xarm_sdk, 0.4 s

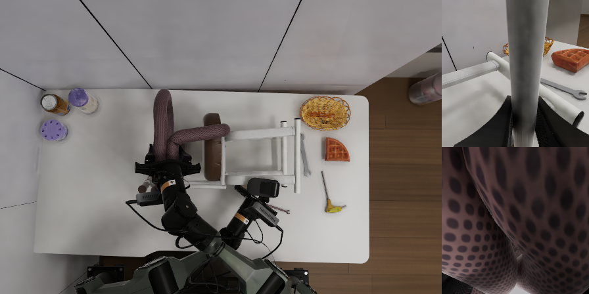R 427 80 303, 69 28 -66, -2 93 37, 67. L 340 -222 106, 81 -55 -18, -58 -81 -13, 18. Camera 370 -73 1171, 8 0 -100, 2 -100 0
right.set_servo_cartesian([427.5, 79.7, 302.8, 151.2, 40.7, 161.5])
right.set_gripper_position(573)
left.set_servo_cartesian([340.1, -221.9, 106.3, -142.5, -77.2, -72.4])
left.set_gripper_position(149)

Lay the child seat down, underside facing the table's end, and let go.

right.set_servo_cartesian([439.0, 77.8, 302.4, 147.1, 42.1, 156.6])
right.set_gripper_position(239)
left.set_servo_cartesian([344.6, -213.2, 92.7, -125.3, -77.1, -88.1])
left.set_gripper_position(0)
